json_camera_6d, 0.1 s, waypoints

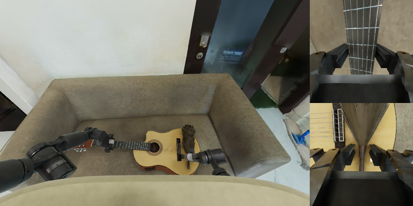R 234 377 929, 4 37 93, 99 9 -8, 35. L -327 320 1031, 11 47 87, -6 88 -47, 57. Base. Camera 1061, 0 -68 -73
{"right": {"position": [0.234, 0.377, 0.929], "rotation": [0.119, -0.926, 0.359, 0.992, 0.094, -0.085], "gripper": 0.035}, "left": {"position": [-0.327, 0.320, 1.031], "rotation": [0.992, 0.001, -0.127, -0.061, 0.880, -0.471], "gripper": 0.057}, "base": [0.000, 0.000, 0.000]}

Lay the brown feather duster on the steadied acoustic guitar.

{"right": {"position": [0.234, 0.373, 0.926], "rotation": [0.125, -0.923, 0.364, 0.991, 0.101, -0.083], "gripper": 0.037}, "left": {"position": [-0.327, 0.321, 1.031], "rotation": [0.991, 0.003, -0.132, -0.064, 0.885, -0.461], "gripper": 0.046}, "base": [0.000, 0.000, 0.000]}
